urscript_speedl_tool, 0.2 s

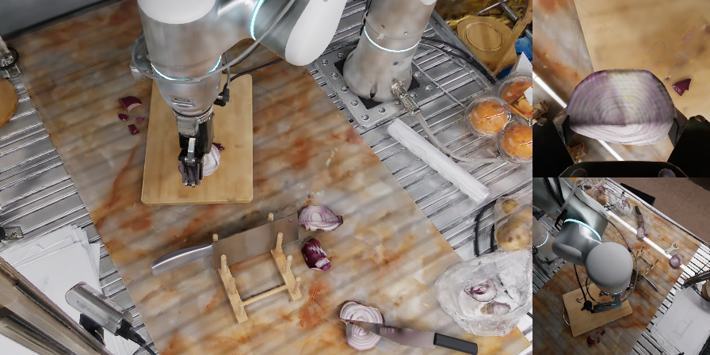R -93 888 482, -1 100 -1, 15 1 99, 77. Camera 999, 4 89 46, 100 -4 0

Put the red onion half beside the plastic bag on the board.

speedl(in_tool([0.130, 0.063, 0.117, 0.00, -0.01, 0.31]), a=5)
rq_move(109)
